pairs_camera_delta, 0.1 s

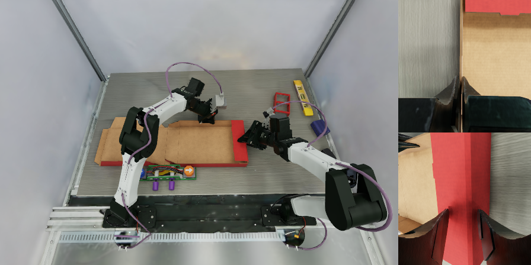R 201 34 886, -45 -18 88, 82 32 48, 37. L 68 -54 955, 77 33 55, 0 86 -52, 3. Camera 853, -2 -50 -87

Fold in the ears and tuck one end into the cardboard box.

R: position x=+4 y=+3 z=+8 rotation rx=-2.8 ry=+12.6 rz=-8.5 grip=-4 | L: position x=+4 y=+3 z=-1 rotation rx=+0.0 ry=+0.5 rz=+0.7 grip=-3
